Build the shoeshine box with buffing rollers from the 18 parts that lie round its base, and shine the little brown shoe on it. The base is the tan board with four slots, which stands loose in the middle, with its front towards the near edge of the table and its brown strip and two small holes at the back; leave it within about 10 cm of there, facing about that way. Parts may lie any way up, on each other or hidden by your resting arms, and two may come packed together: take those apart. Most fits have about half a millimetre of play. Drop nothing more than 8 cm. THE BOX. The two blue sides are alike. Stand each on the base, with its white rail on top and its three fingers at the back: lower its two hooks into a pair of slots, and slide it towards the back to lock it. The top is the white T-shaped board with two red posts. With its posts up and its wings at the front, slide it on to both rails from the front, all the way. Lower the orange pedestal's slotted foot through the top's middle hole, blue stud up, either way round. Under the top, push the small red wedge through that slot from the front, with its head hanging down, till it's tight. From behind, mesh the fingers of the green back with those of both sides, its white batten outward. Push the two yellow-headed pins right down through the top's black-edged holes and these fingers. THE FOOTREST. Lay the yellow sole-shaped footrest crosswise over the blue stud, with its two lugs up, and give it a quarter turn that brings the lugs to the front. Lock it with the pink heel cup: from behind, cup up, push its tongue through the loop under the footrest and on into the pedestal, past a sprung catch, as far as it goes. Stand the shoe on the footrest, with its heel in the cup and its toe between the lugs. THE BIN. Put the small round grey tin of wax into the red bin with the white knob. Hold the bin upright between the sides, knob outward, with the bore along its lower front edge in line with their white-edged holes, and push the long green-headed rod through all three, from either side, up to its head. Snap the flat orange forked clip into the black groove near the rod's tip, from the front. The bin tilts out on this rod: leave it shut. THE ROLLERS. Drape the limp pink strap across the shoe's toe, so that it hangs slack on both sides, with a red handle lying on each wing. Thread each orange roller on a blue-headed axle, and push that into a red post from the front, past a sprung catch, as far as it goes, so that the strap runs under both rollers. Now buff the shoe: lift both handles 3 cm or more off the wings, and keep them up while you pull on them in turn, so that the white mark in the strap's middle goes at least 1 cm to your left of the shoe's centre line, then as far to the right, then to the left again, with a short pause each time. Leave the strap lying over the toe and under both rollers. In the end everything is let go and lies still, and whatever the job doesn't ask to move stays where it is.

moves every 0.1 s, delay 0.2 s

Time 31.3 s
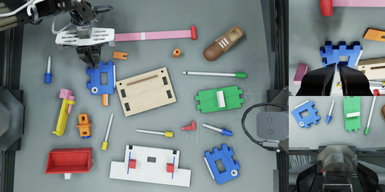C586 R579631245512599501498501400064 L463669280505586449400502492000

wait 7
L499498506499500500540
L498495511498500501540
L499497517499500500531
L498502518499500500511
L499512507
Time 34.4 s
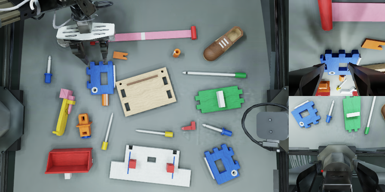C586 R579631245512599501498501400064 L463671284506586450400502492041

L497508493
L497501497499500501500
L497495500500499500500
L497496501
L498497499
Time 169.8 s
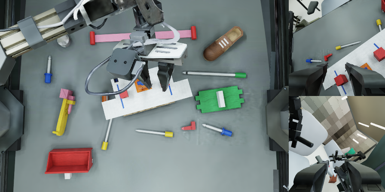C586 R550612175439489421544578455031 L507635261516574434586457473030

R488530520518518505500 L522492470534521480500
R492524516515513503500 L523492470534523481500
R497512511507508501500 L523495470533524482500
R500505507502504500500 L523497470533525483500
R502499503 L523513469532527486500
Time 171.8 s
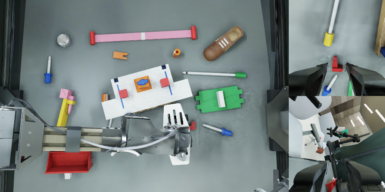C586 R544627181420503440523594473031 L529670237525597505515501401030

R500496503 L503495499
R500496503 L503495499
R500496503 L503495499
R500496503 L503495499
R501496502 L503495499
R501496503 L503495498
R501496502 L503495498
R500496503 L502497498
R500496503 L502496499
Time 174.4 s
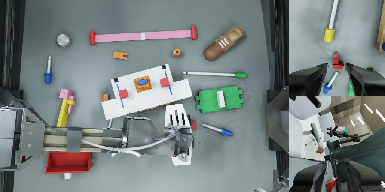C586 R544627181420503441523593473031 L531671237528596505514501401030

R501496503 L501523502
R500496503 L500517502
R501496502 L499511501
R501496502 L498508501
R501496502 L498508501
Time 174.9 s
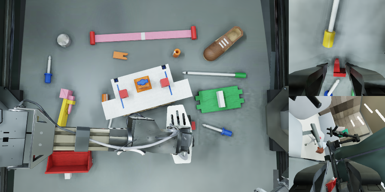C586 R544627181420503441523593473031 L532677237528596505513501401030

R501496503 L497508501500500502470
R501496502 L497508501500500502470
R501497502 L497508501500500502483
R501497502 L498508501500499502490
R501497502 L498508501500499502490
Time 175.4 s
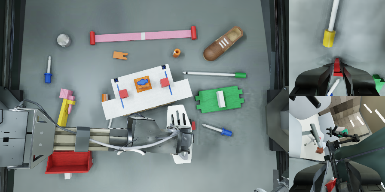C586 R544626181420502441523593473031 L532676237528596505513501401010

R501497502 L497508501500500502490
R501497502 L498507501
R501497502 L497508501
R501497502 L498494501500500501490
R501498502 L499478501500500500490
R501497502 L500472501
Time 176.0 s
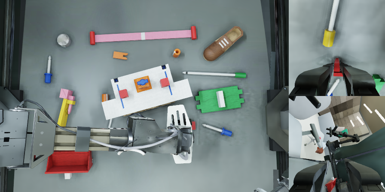C586 R544626181420502441523593473031 L532676237527596505513501401010

R501498502 L501469500
R501498502 L501479500
R501498502 L501487500
R501497502 L499499500
R501497502 L498506501500500501490
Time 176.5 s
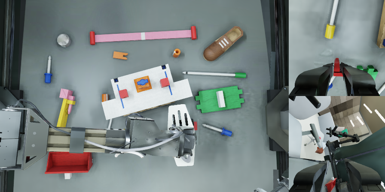C586 R544626181420502441523593473031 L532669237527596505514502401010

R501498502 L497506500
R501498502 L496506501
R501498502 L496506500
R501499502 L497505500
R501499502 L496505501
R501499502 L496506500
L496505501
R501499502 L496506500
R501500502 L496505501
R501499502 L496506500
R501499502 L496506500
R501499502 L496506501
R501499502 L496506500
R501499502 L496505500
R501500502 L496506500
R501499502 L496505500
R501499502 L497505500
R501499502 L498504501
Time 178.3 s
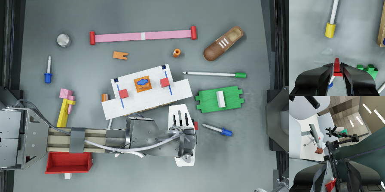C586 R544626181420501441522593472031 L532669237528596505514501401010

R501499502 L499502500
R501499502 L498503500
R501499502 L498503500
R501500502 L499502500
L499502500
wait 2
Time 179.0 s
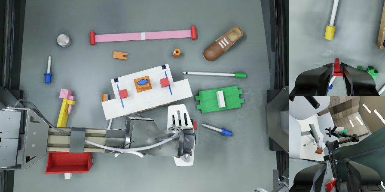C586 R544626182419501441522593472031 L532670237527596505514502401010

R495512510502505499500 L501485502500500500490
R490525519505509498500 L502468505499500499490
R484536533509514500500 L503449501499500495490
R480540543512518502500 L503435498499500491490
R477541548514521504500 L501429498499500488490
R477541548516522505500 L499430496499500488490
R476538546517521505500 L490439486499498488490
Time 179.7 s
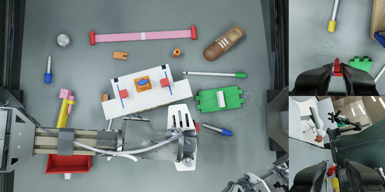C586 R538638193410506456518596478031 L531656237530595504513500401010

R474536543518519505500 L482448474499497489490
R472524527513513504500 L474464458499496491490
R471513513507507503500 L470479449499496493490
R480504503502502502500 L467497446499497495490
R490501500 L467508448500498497490
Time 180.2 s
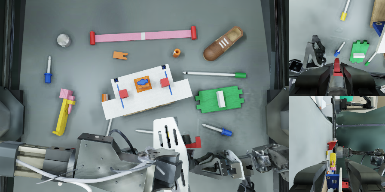C586 R525654209402507484508600497031 L523633225545589505519496402010

R498500498 L472531459502499502490
R500500498 L477549467503499506490
R501500498 L486558480504499508490
R500499498 L492562492505500510490
R500499497 L498551498504500508490
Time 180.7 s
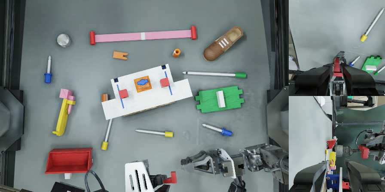C586 R523654210401507485507600497031 L511645206543590507521498402010

R501499498 L500538500503499506490
R500499498 L501524500502499504490
R501499498 L501512499
R500499497 L501504500
R500499498 L501500500
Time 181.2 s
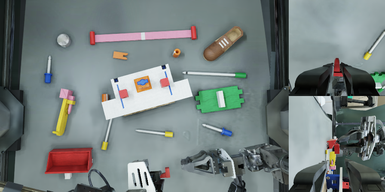C586 R523654210401507485507600497031 L510658206535593511521503402010

R501499498
R500499498 L502500500
R500499497 L503500499
R501499498 L503500499
R500499497 L502501499
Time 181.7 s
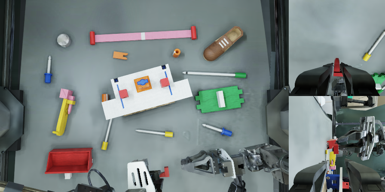C586 R523655210401507485507600497031 L510658206535593511521504402010

R500498497 L501502500
R501499498
R500499497 L502501500
R500499497 L502500500
R500499497
R500498497 L501502500
R500499497 L502501499
R500499497 L501502500
R501498497 L502502501
R501499497 L502501500
R500499497 L502501500
R500499497 L502501499
R500498497
R500499497
R501499498 L501502500
R500499497 L500502499
R500499497
R500499497
R501499498
R501499497
R500499498
hold
R500498499
hold
R492500497501500500500
R485503496502499499500
R479503496
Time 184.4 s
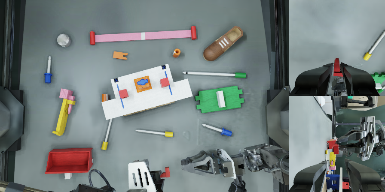C586 R523655209401507485507600498031 L510658206535593511521504402010

R476502500
R476500499
R477500498
R485499498
R493499499
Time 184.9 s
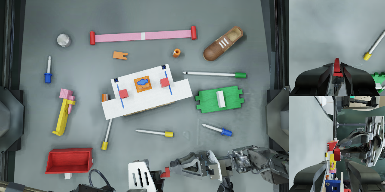C586 R514656208402508484509600499031 L510658206535593511521504402010

R497498500500501501500
R498497501
R498496501
R499497499
R499497499
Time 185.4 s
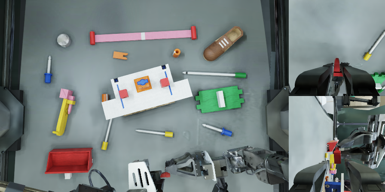C586 R512656208402508485509600499031 L510658206535593511521504402010

R499497499
R499497498
R499496498
R499497498
R499497499
R499497499
R499496499
R499497498
R499497498
R499497498
R499496498
R499497498
R499497499
R499497499
R499497499
R499498499
R499498499
R499497499
R500498499
R500498499
R499497499
R500497499
R499498501499500501500
R497498503499501502500
R497498503
R498499502
R499500502
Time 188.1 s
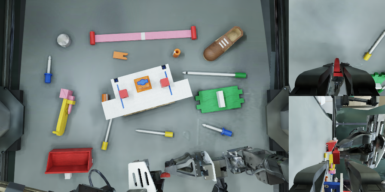C586 R512656208401507485507600499031 L510658206535593511521504402010

R501500501500500499500
R500500500
hold
R500498501
R500497501
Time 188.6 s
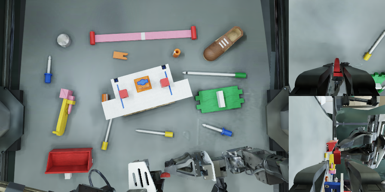C586 R512656208401508485508600499031 L510658206535593511521504402010

R500497501
R500498501
R500498501
R500497501
R500497501
R500497501
R500497502
R500497501
R500497501
R500497501
R500497501
R500497501
R500497501
R500498502
R500498501
R500498501
R500498501
R500498501
R500498501
R500498501
R500498501
R500498501499500501470
R500498501499500501470
R500498502500500500483
R500499501500500500488
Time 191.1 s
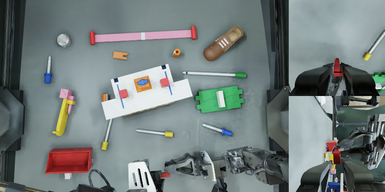C586 R512656208401507485508600499015 L510658206535593511521504402010

R500499501500500500488
R500499501499500500488
hold
R500499502
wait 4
R500499502
hold
hold
hold
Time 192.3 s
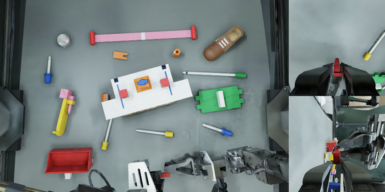C586 R512656208401507485508600498013 L510658206535593511521504402010

R500499499501501501490 L501500500
R500499498502500501490 L500501498
hold
R499499498
R499500500 L500500498500501500514
R500500501502500500490 L500500498500501500512
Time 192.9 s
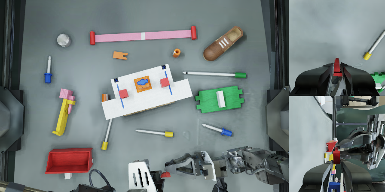C586 R512656208401507485508600498013 L511658206535593511521504402010

L500500498500500500509
hold
R501503499 L497487496
R501503499 L493473494499501499500
R501503499 L488459493
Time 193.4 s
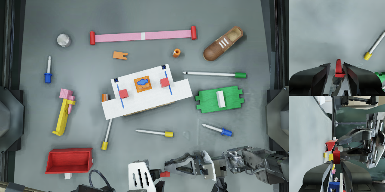C586 R512655208401507485507600498013 L510658206535593511521504402021

R501503499 L485449493
R498496504494505502490 L474457502500501501500
R496489509487510505490 L464467510501501503500
R494485516478517509490 L453483524502500506500
R491484520472521511490 L447496533502498507500
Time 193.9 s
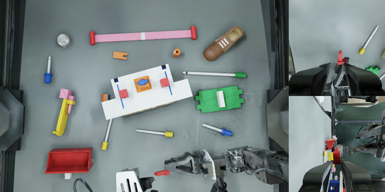C586 R511654210401505489506600495013 L503644204534593511520504402021

R491487522470523514490 L449502542500496507500
R492489523470525516490 L453505550500494507500
R492493521470525517490 L463505557498490507479
R493496519470525518490 L468506560497488507479
R494500518471525520490 L483507563496485506491
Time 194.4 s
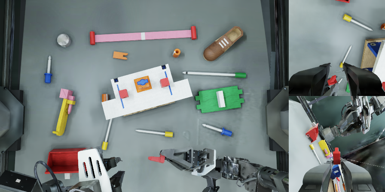C586 R508648222404489524479587456013 L483642219525596513524507403015

R495502517472525521490 L495508565496483505500
R495505518473526522490 L512510557496484503500
R495507519473527522490 L523511550496485503500
R495512519474527522490 L526515534497490501500
R495515519475527523490 L522518525498493500500
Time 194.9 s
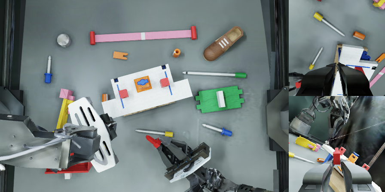C586 R508648233426482565436550441013 L480644245516598512545503411000

R494521520477527522490 L512523514499497501500
R494524519479526521490 L504527509
R495522516484521516490 L499519505
R495518511488516513490 L497513503
R496509505493509508490 L496506503
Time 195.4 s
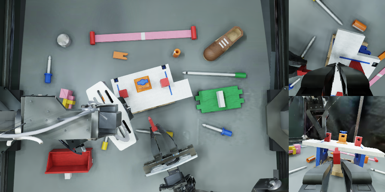C586 R508659243466493594406504466013 L487651252516598511551501414000

R497503500497504504490 L496502501500499501500
R497499499 L497501502
R497497498500500503490 L498502502
R497497498500500503490 L497501502
R497498498 L497502502
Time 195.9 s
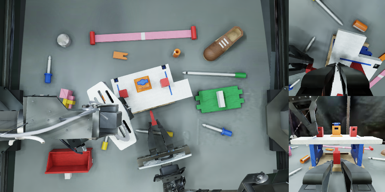C586 R508662244474497596404496474013 L487651252516598511552501414000

R496498498 L497502502
R496498498 L497502502
R497498498 L497502501
R498498499 L497502502
R499499499 L497502502
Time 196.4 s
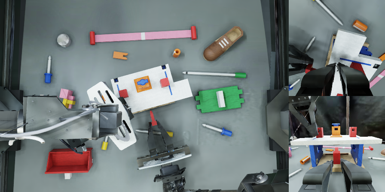C586 R508662244474496597404495474013 L487651252516598511552501414000

R498498499 L497502502
R498499499 L497502501
R498499499 L497502502
L497502502
R498499499 L497502501
R499499500 L497502502
R498499499 L497502502
L497502502
L497502502
L497502502
L497502502
L497502502
L497502502
L497502502
L497502502
L496502502
L497502502
L497502502
L495510504500499502500
L493517507500499503500
L489521505500499505500
L486522505500498507500
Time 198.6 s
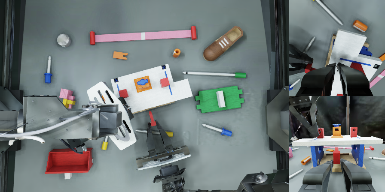C586 R507661244474496596404494474013 L487652252516598511551501414000

L483523504499498509500
L482526503499498510500
L479529503499498511500
L475533503499499513500
L476533503499498513500
L476532503499498513500
L476532503499498512500
L476532503499498512500
L476533503499498513500
L477532503499498512500
L476533503499498512500
L477532503499499512500
L476533503499499513500
R498500508498500501490 L476532503499498512500
R496501516497501502490 L477532503499498512500
R495499523497501501490 L477532503499498512500
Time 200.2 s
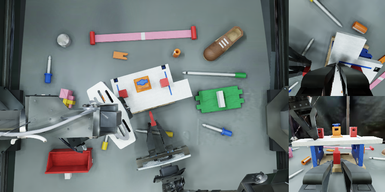C586 R507662244474496596404494474013 L487653252515598511552501414000

R495497525 L477532504499498512500
R495495524 L476532503499498512500
R495494523 L476532503499498512500
R495494522 L477532504499498512500
R496493521 L477532503499498512500
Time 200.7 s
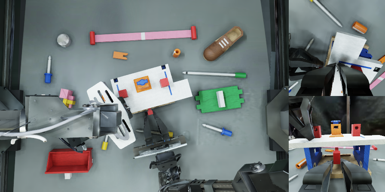C586 R505663252475499597403494475013 L487653252515598511552501414000

R498494513 L477532503499499512500
R499494507 L476532503499499512500
R500496501 L476532503499498512500
R500498499 L477532503499498512500
R500498499 L476533503499498513500
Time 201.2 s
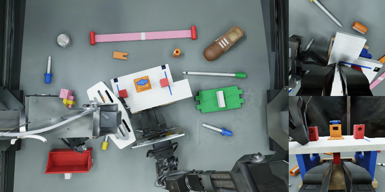C586 R504662258475499597403494475013 L487653252515598511552501414000

R500498499 L477532503499498512500
R500497499 L477532503499498512500
R500498499 L476532503499499512500
R501497499 L477532503499499512500
R500497500 L476532503499498512500
R500498500 L476532503499498512500
R501498499 L476532503499498512500
R501498499 L476532503499498512500
R501498499 L477532503499499512500
R500498500 L477532503499499512500
R501498499 L476532503499498512500
R501498499 L477532503499498512500
R500498500 L476532503499498512500
R500498499 L476532503499498512500
R501498499 L476532503499499512500
R500498499 L477532503499499512500
R501498500 L476533503499498513500
R501498500 L477532503499498512500
L476532503499498512500
R501498499 L476532503499499512500
R501498499 L477532503499499512500
L476533503499498513500
L476533503499498513500
L477532503499498512500
L477532503499498512500
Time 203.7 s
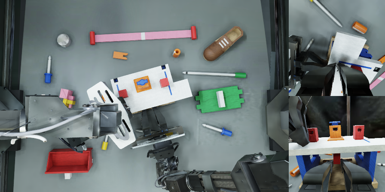C586 R504662258475499597403493475013 L487653252515598511552501414000

L477532503499498512500
R500500503501500499490 L476532503499498512500
R499500505 L476532503499498512500
R499501507502500499490 L477532503499499512500
R499500508 L477532503499499512500
R499501510 L477532503499498512500
R500502509 L477532503499498512500
R499502508 L476533503499498513500
R499500508 L476532503499498512500
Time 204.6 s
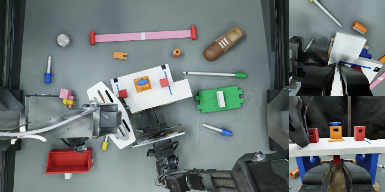C586 R503661259474498597404493474013 L487653252515598511552501414000

R498498508 L477532503499498512500
R498496508500501501490 L476532503499498512500
R498496507 L477532503499499512500
R499498508 L477532503499498512500
R498497509 L477532504499498512500
